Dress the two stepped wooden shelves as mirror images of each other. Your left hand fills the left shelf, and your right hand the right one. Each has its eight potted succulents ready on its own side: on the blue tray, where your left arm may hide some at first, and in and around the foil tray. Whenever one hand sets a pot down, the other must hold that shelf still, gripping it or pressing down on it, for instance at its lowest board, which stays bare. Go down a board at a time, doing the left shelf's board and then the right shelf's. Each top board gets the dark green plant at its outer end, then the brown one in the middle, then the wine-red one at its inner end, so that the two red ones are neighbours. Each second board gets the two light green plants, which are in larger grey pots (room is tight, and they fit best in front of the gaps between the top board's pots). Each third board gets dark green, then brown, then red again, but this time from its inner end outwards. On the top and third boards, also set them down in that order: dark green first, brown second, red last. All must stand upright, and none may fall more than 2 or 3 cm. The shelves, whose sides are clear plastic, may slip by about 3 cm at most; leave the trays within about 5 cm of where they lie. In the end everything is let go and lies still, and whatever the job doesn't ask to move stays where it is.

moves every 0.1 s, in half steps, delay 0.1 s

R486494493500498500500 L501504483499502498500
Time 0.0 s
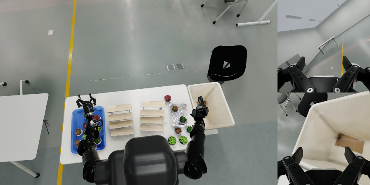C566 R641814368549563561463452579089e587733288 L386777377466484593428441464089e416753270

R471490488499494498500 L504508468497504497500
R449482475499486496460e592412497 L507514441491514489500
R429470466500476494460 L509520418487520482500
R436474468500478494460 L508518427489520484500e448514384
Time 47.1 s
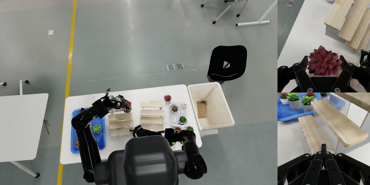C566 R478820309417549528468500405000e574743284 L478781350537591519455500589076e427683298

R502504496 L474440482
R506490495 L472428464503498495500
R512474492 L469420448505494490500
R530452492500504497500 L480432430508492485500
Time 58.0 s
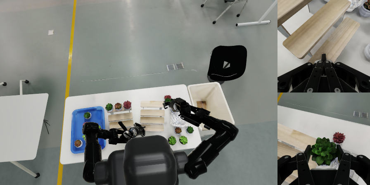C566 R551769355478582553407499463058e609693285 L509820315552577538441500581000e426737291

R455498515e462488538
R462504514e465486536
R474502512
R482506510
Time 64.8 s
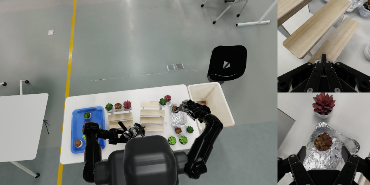C566 R579810355483594531413500451077e598703295 L509820315552577538441500581000e426737291

R503514497
R502510496
R502508496
R503506495
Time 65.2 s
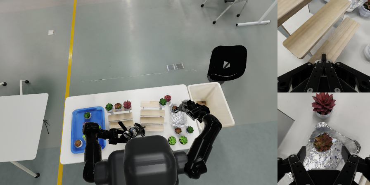C566 R578811355483594531413501451077e597704295 L509820315552577538441500581000e426737291

R503506495
R502504496
R502502496
hold
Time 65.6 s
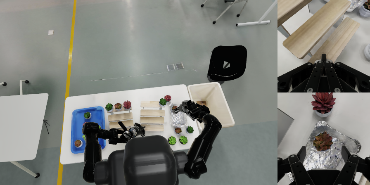C566 R579812354483594530413501451077e597704295 L509820315552577538441500581000e426737291

hold
hold
hold
hold
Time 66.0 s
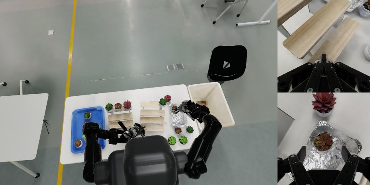C566 R579812354483594530413500451077e597704295 L509820315552577538441500581000e426737291

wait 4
R497516508
R493532514498500501500
R489548518
R484560519
R483560517
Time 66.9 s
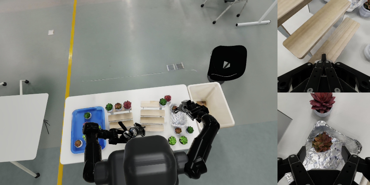C566 R579814355484594530413500451077e596707296 L509820315552577538441500581000e426737291

R485556516
R486546512
R487540509
R488532508
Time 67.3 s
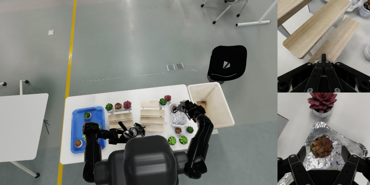C566 R578820357484594530413500451077e591713297 L509820315552577538441500581000e426737291

R490526506
R490518503
R493512501
R493508501498500501470
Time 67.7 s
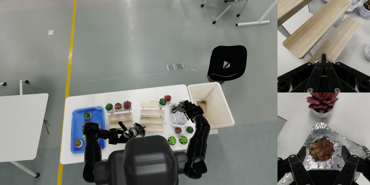C566 R577823358483594530413500451077e588717297 L509820315552577538441500581000e426737291

R494506500498500501470
R494506500498500501480
R495504497498500501492
R496504495500500500492
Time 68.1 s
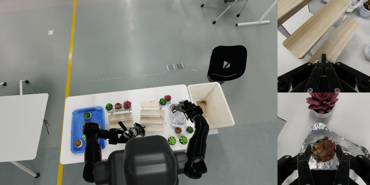C566 R577823359483594530413500451056e588718297 L509820315552577538441500581000e426737291

R496504495500500500492
R496504495
R498504494
R498504494
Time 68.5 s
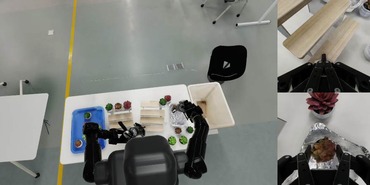C566 R577823359483594530412500452056e588717297 L509820315552577538441500581000e426737291

R498504494
R498504494
R508492493
R516482494
R517460486
R516438481499496498490
R501410470500494500490
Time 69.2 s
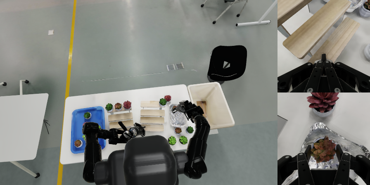C566 R577822358483594529413499452056e590715297 L509820315552577538441500581000e426737291

R485390455502492499490
R461372439502488499490
R443360428502486499490
R425352419502484499490
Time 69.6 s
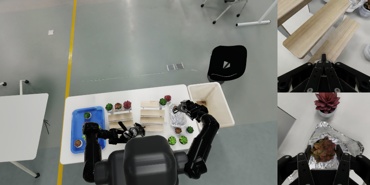C566 R576812353482594528414499449056e597704296 L509820315552577538441500581000e426737291

R437382433502486499490
R427380431502486499490
R416378433502484499490
R400370430502482499490
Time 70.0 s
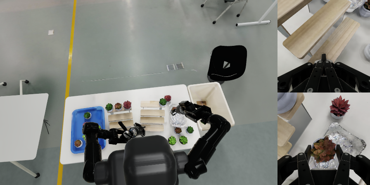C566 R568796345481594527417499444056e603691291 L509820315552577538441500581000e426737291

R416394445503486500490
R405392450503482500490
R394392454503480500490
R374388463503476500490
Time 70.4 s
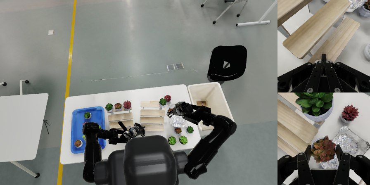C566 R558786339479594526420499440056e604685289 L509820315552577538441500581000e426737291

R396410474502480499490
R384410481502478499490
R387422497502478499490
R384426512502476499490
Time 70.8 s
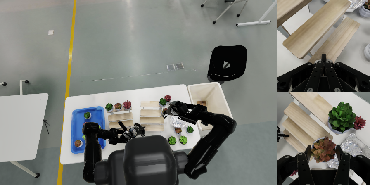C566 R544774336477594524425499433056e600680291 L509820315552577538441500581000e426737291

R388436523500476500490
R396446544502474499490
R400456559501472502490
R421466555501478502490e423484537
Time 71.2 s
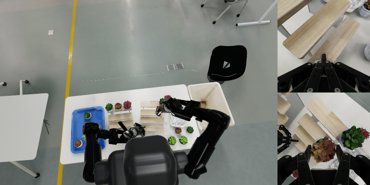C566 R532768340475594522432499427056e592678296 L509820315552577538441500581000e426737291

R441480569501478502490e426492534
R457492573502480499490
R474502577502480499490
R485512571502482499490
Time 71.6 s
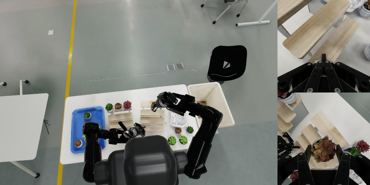C566 R525766348472594520438498421056e585678300 L509820315552577538441500581000e426737291

R492518562502484499490
R500524550500488497490
R503524540500490497490
R505522530500492497490
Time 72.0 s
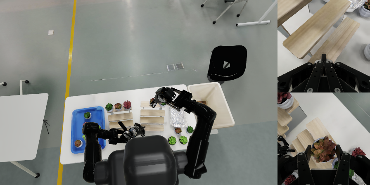C566 R524768354471594519442499418056e580680302 L509820315552577538441500581000e426737291

R505520522
R505520515e481504506
R503520510e485502505
R504520507
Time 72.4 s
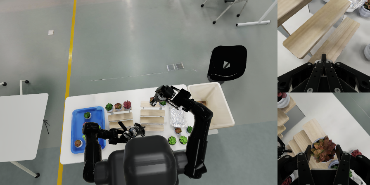C566 R524770357472594518444499417056e577681304 L509820315552577538441500581000e426737291

R504518505
R503516503
R503512500
R503508500
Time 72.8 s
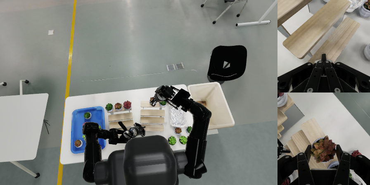C566 R524772358472594518445499417056e576682304 L509820315552577538441500581000e426737291

R503506500
R503504500
R503502500
hold
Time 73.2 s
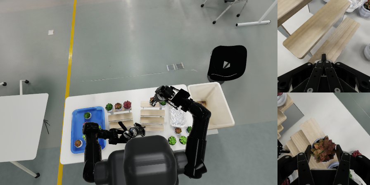C566 R524773358472594518445499417056e575682304 L509820315552577538441500581000e426737291

hold
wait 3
R500506497
R500514497
R502518499501500502490
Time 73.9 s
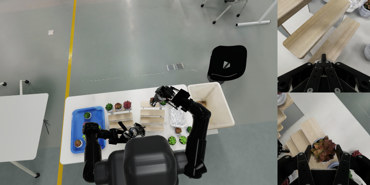C566 R524773357472594518445499416056e575683304 L509820315552577538441500581000e426737291

R502522499
R502522499
R503518500
R501514502
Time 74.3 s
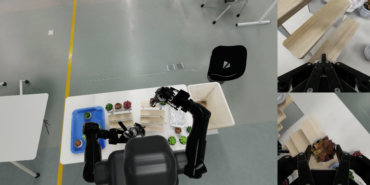C566 R524775357471594518445499416056e576683304 L509820315552577538441500581000e426737291

R501510502
R500506500500500500514
R501504502500500500513
R501504502500500500509
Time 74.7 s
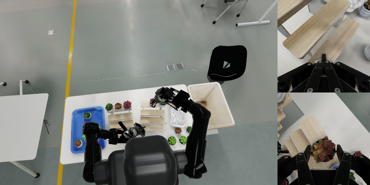C566 R524776357471594518445499416063e576684305 L509820315552577538441500581000e426737291

hold
hold
hold
hold
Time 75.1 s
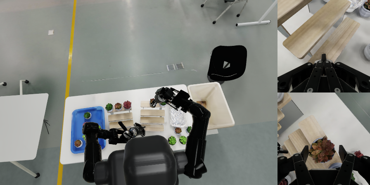C566 R524777357471594518445499416067e576684305 L509820315552577538441500581000e426737291

R505484496
R508468493
R520448499501504502515
R531430505501506502515
R548432528504514505509
R562438547505522506500
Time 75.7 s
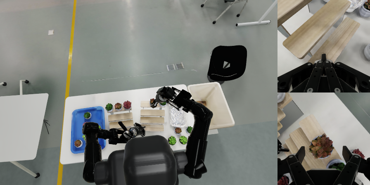C566 R527773357471594518444499417081e578682304 L509820315552577538441500581000e426737291

R556452547505522506500
R562470563507528508500
R567484575507532508500
R572496584508536509500
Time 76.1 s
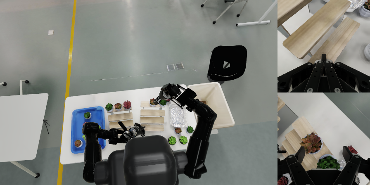C566 R533768363471593524436500423082e581681302 L509820315552577538441500581000e426737291

R573518588509540511500
R574532592512544511500
R570540590512544511500
R566552589513544510500
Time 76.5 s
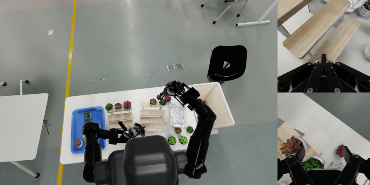C566 R541770372471591530427499432082e582684303 L509820315552577538441500581000e426737291

R563562586515546511500
R559566581515544508500
R558574577516546510500
R558582574518546508500
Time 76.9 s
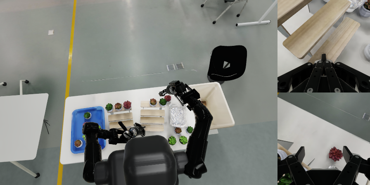C566 R548776381474588539416500445082e581692304 L509820315552577538441500581000e425737291

R553582568518544508500
R554590559521544509500
R554596551523544509500
R548590541523540509500
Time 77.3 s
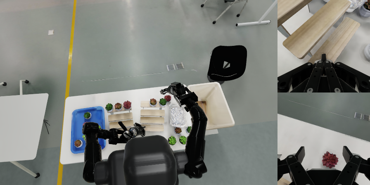C566 R554786389479584549408500460082e579702304 L509820315552577538441500581000e425737291

R545594519528540511500
R541592502529536509500
R535580491528532508500
R526572478525526508500
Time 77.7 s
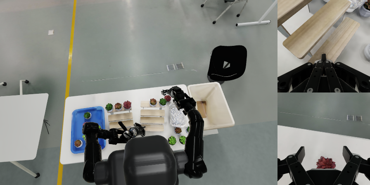C566 R559798392484577562403500475082e579712303 L509820315552577538441500581000e425737291

R522562473522520507500
R519552470521516506500
R518544472517514504500
R512532477514510504500
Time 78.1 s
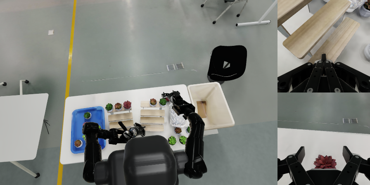C566 R561804389487572568402500481082e581717300 L509820315552577538441500581000e425737291

R508528482510508502500
R507524486507506502500
R507520489504504502500
R503520492
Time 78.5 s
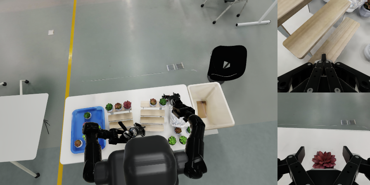C566 R563808387489569572401500484082e582720299 L509820315552577538441500581000e425737291

R501520492
R500518494
R499516496
R499512496
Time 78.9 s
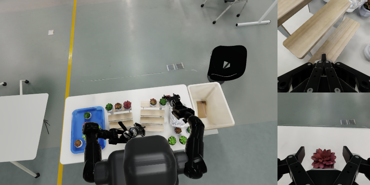C566 R563810386489569572401500485082e582722298 L509820315552577538441500581000e425737291

R499506498
hold
hold
hold
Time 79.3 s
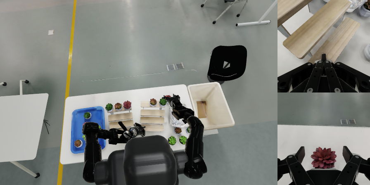C566 R563811386489569572401500485082e581723298 L509820315552577538441500581000e425737291

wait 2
R499516498503502500500
R500532494
R501548492
R501558489
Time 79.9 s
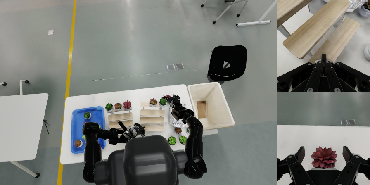C566 R563813385489568573401500485082e580724297 L509820315552577538441500581000e425737291

R501558489
R501554489
R501546489
R501538492
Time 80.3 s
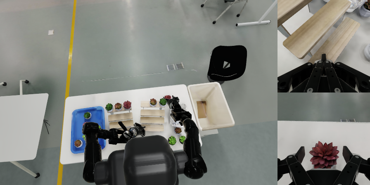C566 R563820384489567573401500485082e575731295 L509820315552577538441500581000e425737291

R501530492
R502524493
R500518494
R500512494
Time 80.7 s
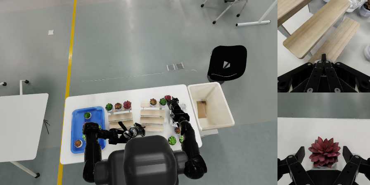C566 R563823384489567573401500485082e571735293 L509820315552577538441500581000e425737291

R500508497
R500506497
R500504497500500500464
R500502497500500500464
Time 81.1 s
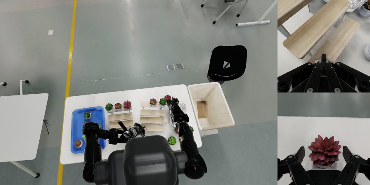C566 R563824384489567573401500485070e568737292 L509820315552577538441500581000e425737291

R502502499500500500476
R502502499500500500480
R502502499500500500480
R502502499500500500480
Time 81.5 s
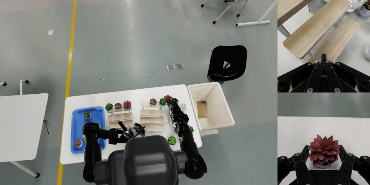C566 R563824384489567574401500486067e568737292 L509820315552577538441500581000e425737291

hold
hold
R503486503
R504470507
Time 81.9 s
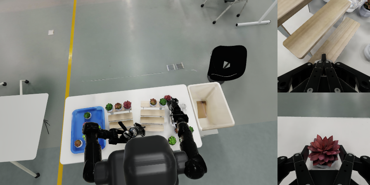C566 R563824384489567574401500485067e569736292 L509820315552577538441500581000e425737291

R498446523499494498490
R491422539500486500490
R474394562502474499490
R457378576502464499490
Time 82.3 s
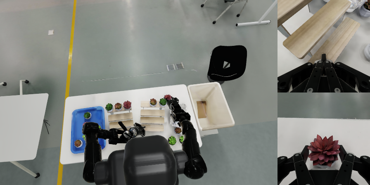C566 R562820385487568572401499484067e573732295 L509820315552577538441500581000e425737291

R430364578502454499490
R438388563502462499490
R426378558503456500490
R409374544503452500490
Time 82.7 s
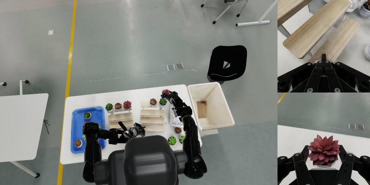C566 R556808392477568569405499469067e573725299 L509820315552577538441500581000e425737291

R387364531503444500490
R403388522503454500490
R393388502503452497490
R383388487503450497490
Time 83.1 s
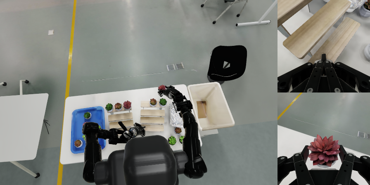C566 R544795396463568563413499450067e572717303 L509820315552577538441500581000e425737291

R368384466503444497490
R392406469502454499490
R386406453502452499490
R395416445503454500490
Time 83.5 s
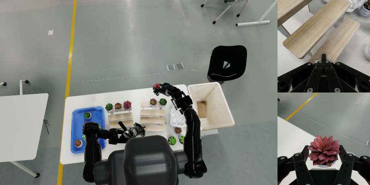C566 R532785393453568556423499436067e573709305 L509820315552577538441500581000e425737291

R396420437503454500490
R398424430503454500490
R419438443503464500490
R427444433503464500490
